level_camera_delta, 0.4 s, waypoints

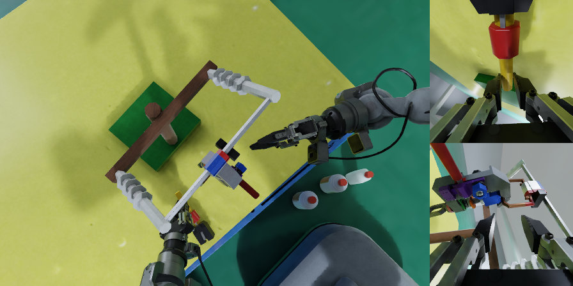R 87 630 121, -92 -26 -29, 25 -97 8, 40. L -92 896 11, 3 67 74, -79 47 -40, 17. Camera 957, 0 98 19, 100 0 0

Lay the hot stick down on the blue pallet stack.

R500500500500500500501 L486500497488529516483
